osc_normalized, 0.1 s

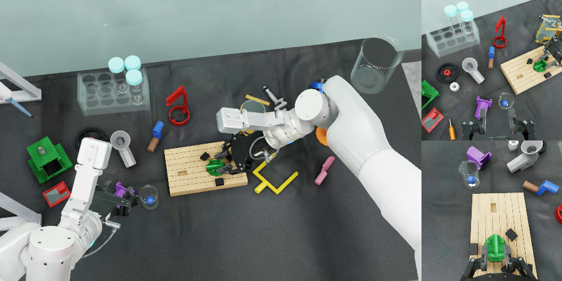R 537 -5 48, -3 72 -70, 100 5 0, 25. L 446 205 171, 66 -27 -70, -38 -93 0, 34. Camera 86 69 1083, 44 -5 -90, -11 -99 0

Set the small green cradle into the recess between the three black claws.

[0.001, 0.001, 0.003, 0.000, 0.000, 0.000, -0.09, 0.000, 0.000, 0.000, 0.000, 0.000, 0.000, 0.04]
